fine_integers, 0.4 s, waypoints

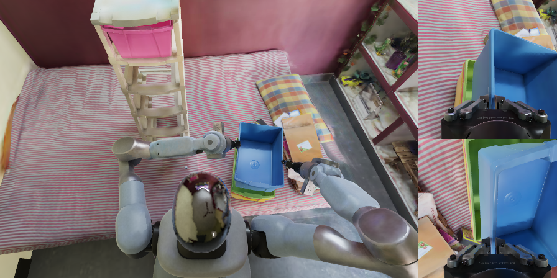R 360 -387 324, 58 17 -79, 15 94 31, 9. L 446 -175 328, 41 -46 -79, -14 -89 44, 11. Camera -111 -1 1313, 52 -3 -86, -1 -100 2
35984,-38703,32391,3129,25012,3412,897,44597,-17455,32797,25936,-527,6034,1095

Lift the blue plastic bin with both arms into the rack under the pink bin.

35891,-38571,32318,3124,25037,3438,0,44041,-14704,34845,25477,-437,7096,3068
